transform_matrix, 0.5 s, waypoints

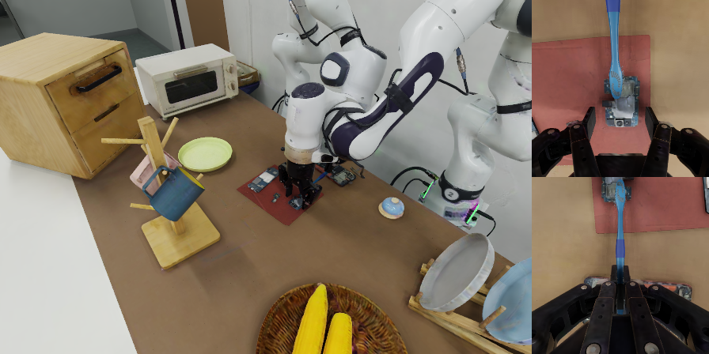R 327 128 53, 34 3 -94, 10 -99 0, 9. L 471 146 15, 1 -1 -100, -9 100 -1, 63. Camera 898 574 638, -44 -60 -67, -80 59 0
right matrix: 0.935 0.103 0.340 0.327 0.098 -0.995 0.031 0.128 0.341 0.005 -0.940 0.053; gripper: 0.009
left matrix: -0.996 -0.086 0.005 0.471 -0.086 0.996 -0.014 0.146 -0.004 -0.014 -1.000 0.015; gripper: 0.063

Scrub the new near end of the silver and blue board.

right matrix: 0.930 0.120 0.347 0.335 0.114 -0.993 0.038 0.134 0.350 0.004 -0.937 0.050; gripper: 0.000
left matrix: -0.997 -0.081 -0.004 0.473 -0.081 0.997 -0.003 0.150 0.004 -0.003 -1.000 0.020; gripper: 0.062
